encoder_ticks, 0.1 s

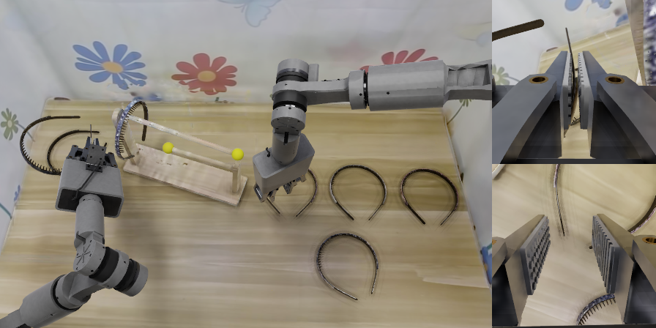R joints 6 88 -3 -73 90 71 56, 404 -44 94, 14 -2 -99, 51 -86 9, 30. L joints 66 107 -47 -117 53 112 -25, 435 329 177, 80 35 -48, 10 -87 -47, 4. Camera 29 -3 878, 48 4 -87, 7 -100 0
2113,3045,2017,1220,3069,2858,2682,30,2801,3269,1518,717,2647,3320,1763,4

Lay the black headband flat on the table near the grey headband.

2113,3045,2017,1220,3069,2858,2682,32,2906,3273,1496,726,2659,3193,1707,0
